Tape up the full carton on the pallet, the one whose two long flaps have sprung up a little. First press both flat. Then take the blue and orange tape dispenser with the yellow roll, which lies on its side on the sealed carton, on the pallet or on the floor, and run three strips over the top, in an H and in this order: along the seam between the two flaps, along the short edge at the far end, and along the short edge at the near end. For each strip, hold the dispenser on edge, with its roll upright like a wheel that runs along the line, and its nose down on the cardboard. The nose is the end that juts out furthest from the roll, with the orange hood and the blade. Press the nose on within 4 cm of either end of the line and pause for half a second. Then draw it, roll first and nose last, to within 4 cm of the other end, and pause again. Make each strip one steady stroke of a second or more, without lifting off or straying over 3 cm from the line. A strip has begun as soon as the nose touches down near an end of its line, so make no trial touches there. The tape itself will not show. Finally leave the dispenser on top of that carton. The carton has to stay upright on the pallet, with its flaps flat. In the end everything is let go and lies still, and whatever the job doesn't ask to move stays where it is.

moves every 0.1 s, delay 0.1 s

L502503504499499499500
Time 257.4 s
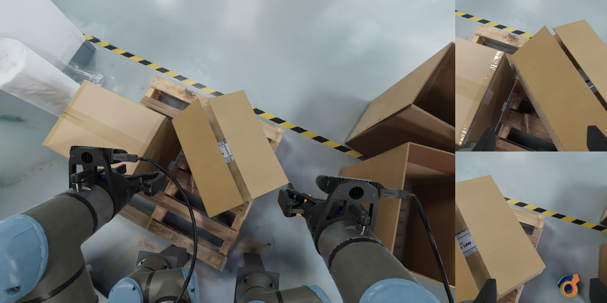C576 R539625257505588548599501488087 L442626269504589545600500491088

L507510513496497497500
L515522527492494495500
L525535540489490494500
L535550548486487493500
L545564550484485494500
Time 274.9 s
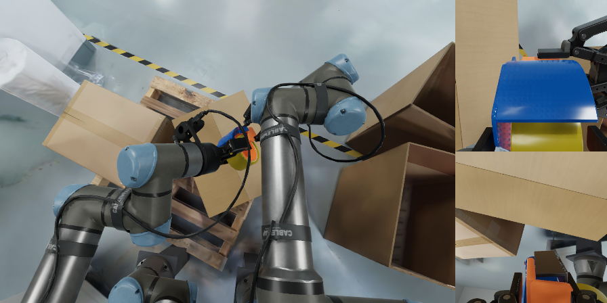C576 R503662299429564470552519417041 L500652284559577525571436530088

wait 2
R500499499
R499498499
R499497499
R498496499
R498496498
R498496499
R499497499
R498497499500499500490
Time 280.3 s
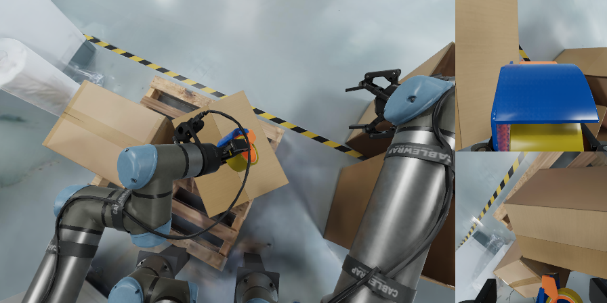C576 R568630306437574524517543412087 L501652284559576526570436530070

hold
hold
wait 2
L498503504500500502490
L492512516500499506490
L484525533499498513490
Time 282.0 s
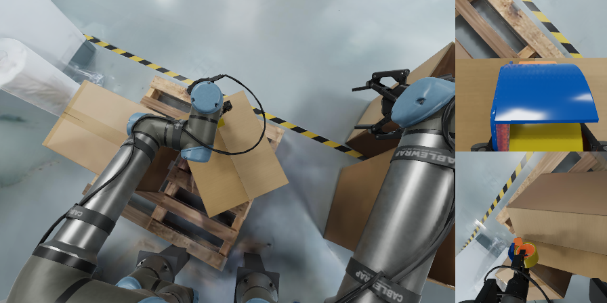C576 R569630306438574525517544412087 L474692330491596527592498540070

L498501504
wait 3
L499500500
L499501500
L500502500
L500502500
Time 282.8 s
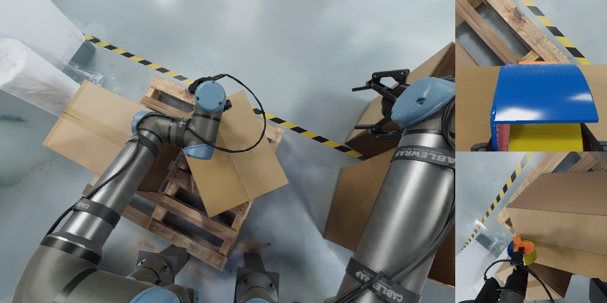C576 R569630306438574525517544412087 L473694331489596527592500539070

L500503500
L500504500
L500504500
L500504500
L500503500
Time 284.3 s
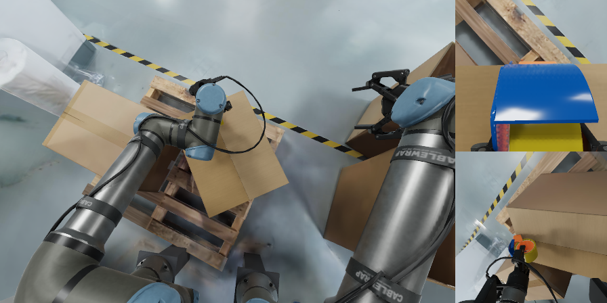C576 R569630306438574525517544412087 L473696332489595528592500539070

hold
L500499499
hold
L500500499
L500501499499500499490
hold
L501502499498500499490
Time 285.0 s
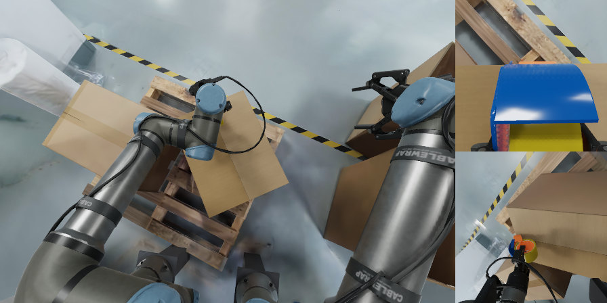C576 R569630306438574525517544412087 L473696331489596527592499539070

L501501499497500499490
L501501499496500499490
L500501498496500498490
L500502498497500499490
L500502498
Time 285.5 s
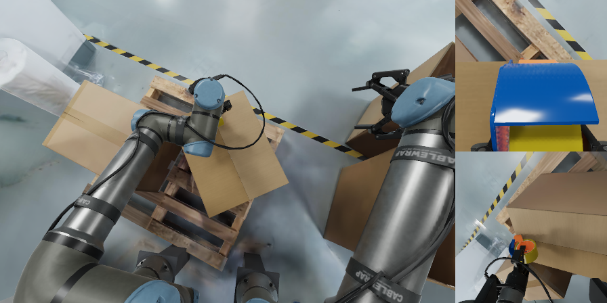C576 R569630306438574525517544412087 L474696331491597523592499539070

hold
hold
hold
L502501495
L505501489499500500490
L507501484
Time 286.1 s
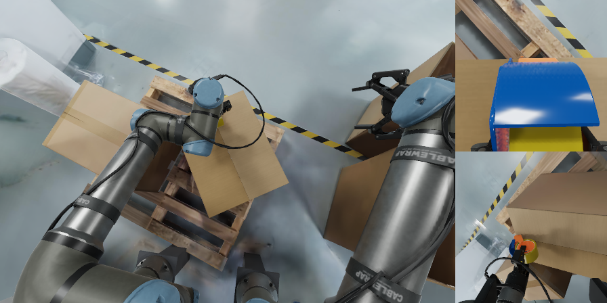C576 R569630306438574525517544412087 L474697330491597522592500540070

L508500484499500499490
L507499484
L507499484
L508498484499500499490
L507498487
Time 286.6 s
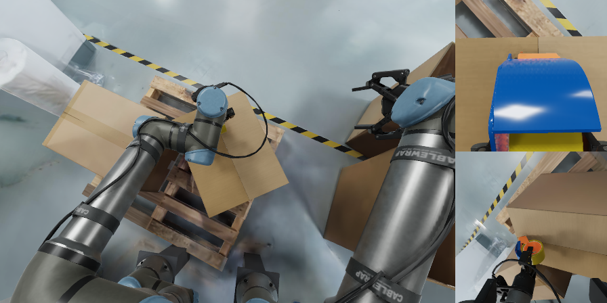C576 R569630306438574525517544412087 L477697323491598520592500540070

L507499487
L506499486
L507499485
L507499484
L508499484499500500490
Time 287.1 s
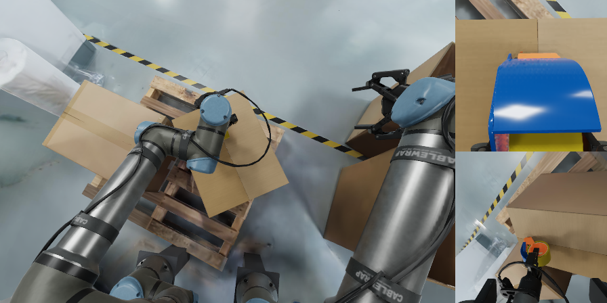C576 R569630306438574525517544412087 L479697317492598520592499540070

L508499484
L507499484
L506499487
L506499487
L507500486499501499490
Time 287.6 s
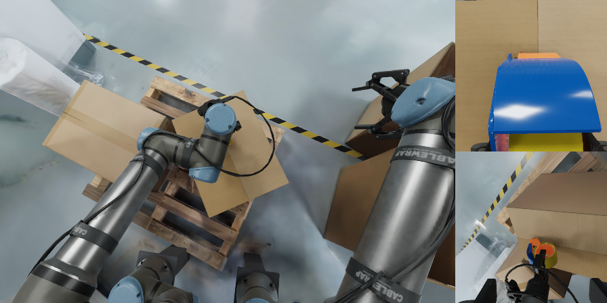C576 R569630306438574525517544412087 L482697310492598519592500540070

L507500483
L508500484
L508500483
L508500483
L507500483
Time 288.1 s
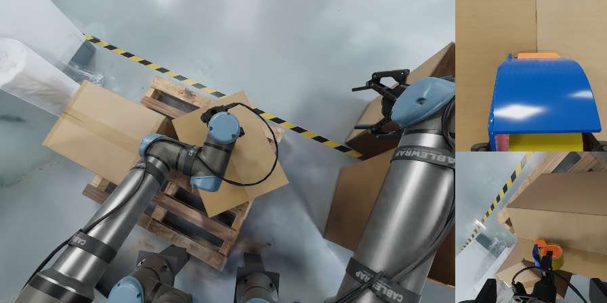C576 R569630306438574525517544412087 L485697304493598518592500539070

L506500486499500499490
L506500486
L507500485
L508500483
L507500483
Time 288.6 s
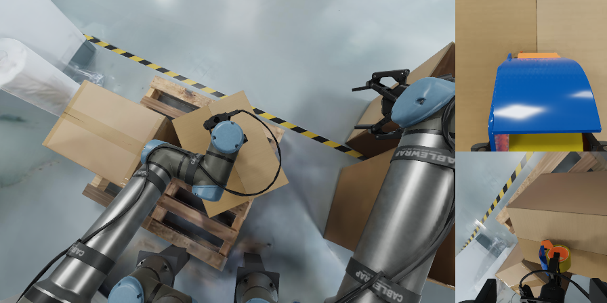C576 R569630306438574525517544412087 L488697298493598517592499540070

L507500483499500500490
L507500483
L508500483
L506501486
L506501486499500499490
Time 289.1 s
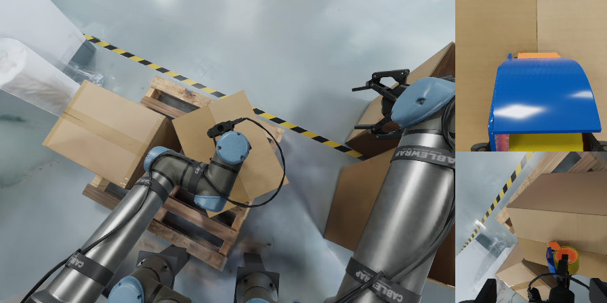C576 R569630306438574525517544412087 L491697291493598517592500540070

L506501486
L508500482
L508501482
L508501482498500500490
L507501483
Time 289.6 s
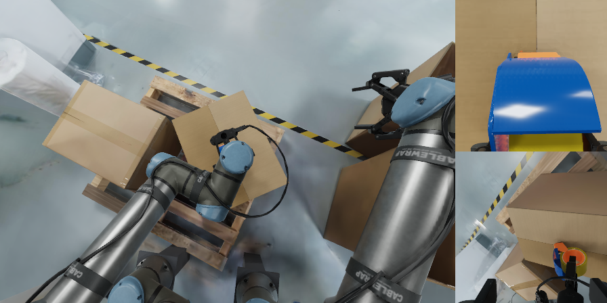C576 R569630306438574525517544412087 L493697285494599516592499540070

L507501482
L506500485
L506500486
L506500485
L507500483499501499490
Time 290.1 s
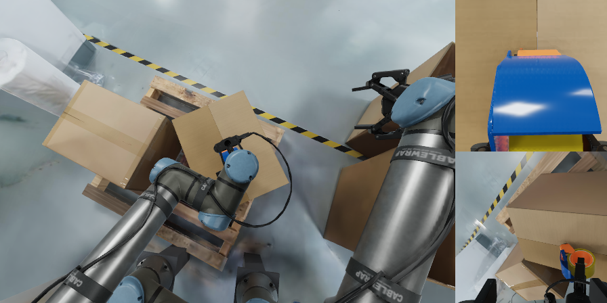C576 R569630306438574525517544412087 L496697278494599515592500540070

L507500483
L508500483
L508500483
L507500483
L505500486
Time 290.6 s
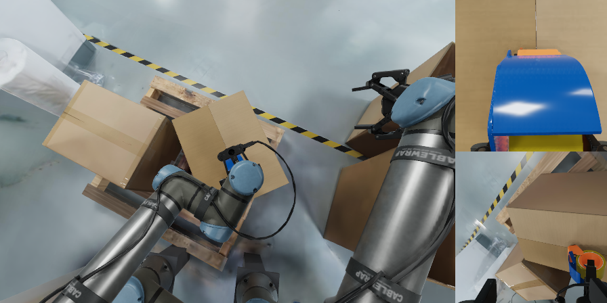C576 R569630306438574525517544412087 L499697272494599514592500539070

L506500486499500499490
L506500486
L507500483
L507500483
L507500483
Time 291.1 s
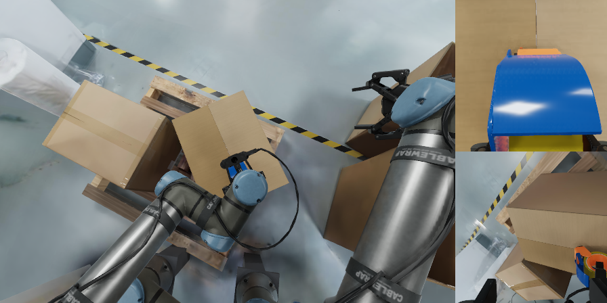C576 R569630306438574525517544412087 L502697265495599513592499540070

L508500483499500500490
L507500483
L506500486
L506500486
L506500486499500499490
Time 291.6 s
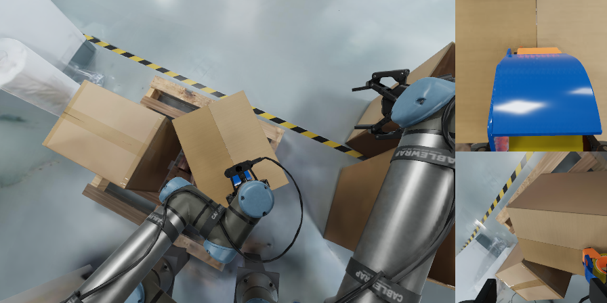C576 R569630306438574525517544412087 L505697259495599513592500540070

L507500483
L507500483
L507500483
L507500483499500500490
L507500483
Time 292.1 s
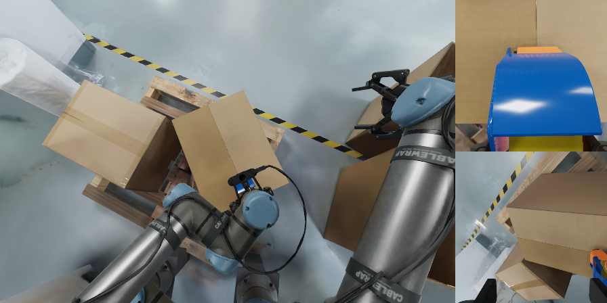C576 R569630306438574525517544412087 L507697252496599512592499540070

L506500486
L506500486
L506500486499500499490
L507500483
L507500483
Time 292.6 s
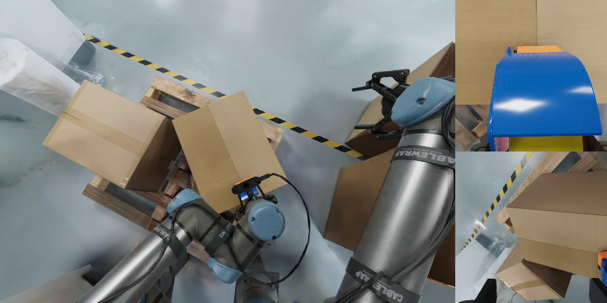C576 R569630306438574525517544412087 L510697246496599511592500540070

L507500483
L507500483499501500490
L507500483
L506500486
L504500491498500499490
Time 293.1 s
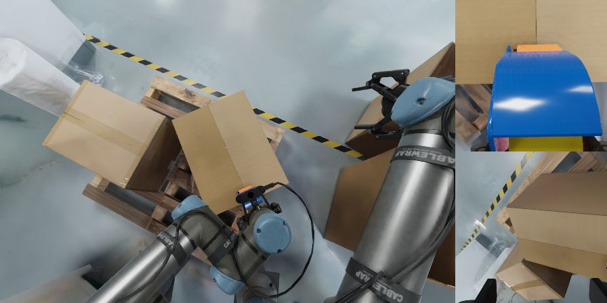C576 R569630306438574525517544412087 L513697239496599510592500539070

L501500496
L500500498
hold
hold
L500500499499500499490
hold
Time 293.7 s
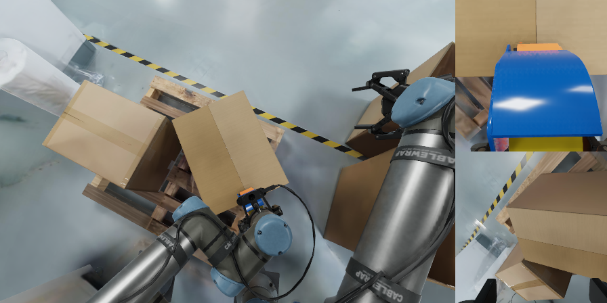C576 R569630306438574525517544412087 L514697238497600509592500539070

hold
hold
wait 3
L500489499
L500478499
L496463506
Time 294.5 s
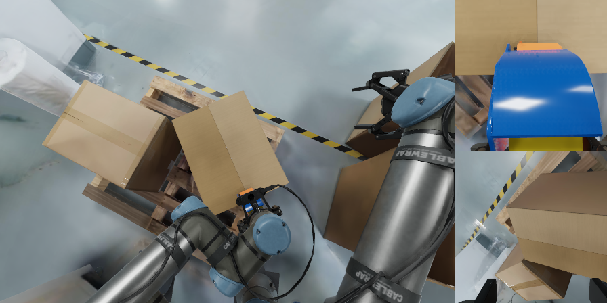C576 R569630306438574525517544412087 L513695237497600507592500540070

L491457513
L492469512
L497486506
hold
hold
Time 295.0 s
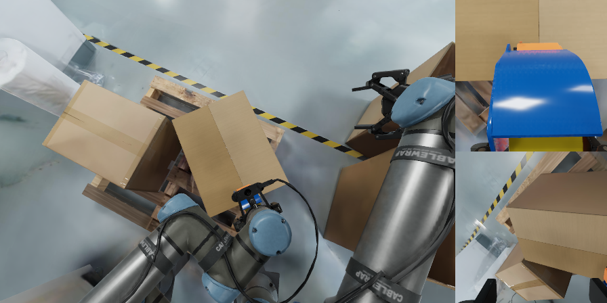C576 R569630306438574525517544412087 L511683240497600508592500539070

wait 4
L499499507499497500490
L496499528499488499490
L490500558499476499490
L481501587499464499490
L468503609499456500490
L451507623499449499490
